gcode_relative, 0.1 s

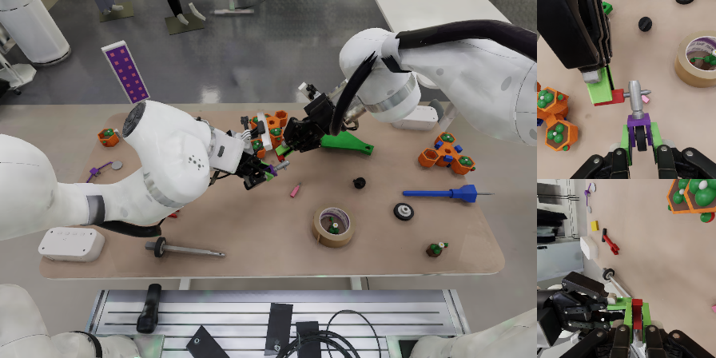R 454 -25 161, -24 76 -61, 18 -58 -80, 12. L 404 17 142, 23 -61 -76, -96 -28 -7, 25. Camera -10 -1 721, 56 2 -83, 0 -100 -2

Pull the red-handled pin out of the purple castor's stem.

T1 G91 G1 X2.9 Y0.9 Z0.0 A0.0 B0.0 C0.0 S0.2
T2 G91 G1 X0.0 Y0.0 Z0.0 A0.0 B0.0 C0.0 S0.3
